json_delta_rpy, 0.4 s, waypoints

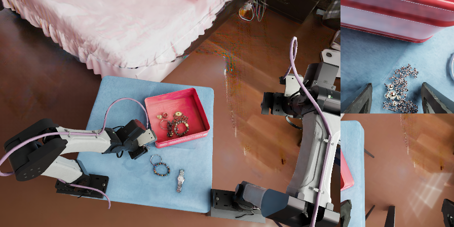R 278 -360 312, 47 -2 -88, -2 -100 1, 90. L 183 102 14, 25 -35 -90, -82 -57 -1, 49. Camera -104 -30 908, 46 3 -89, 11 -99 2

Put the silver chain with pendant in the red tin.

{"right": {"position": {"x": -0.1, "y": 0.1, "z": 0.0}}, "left": {"position": {"x": -0.2, "y": -0.4, "z": -0.1}, "rotation": {"roll": -0.2, "pitch": 0.1, "yaw": -0.2}, "grip": 0.43}}
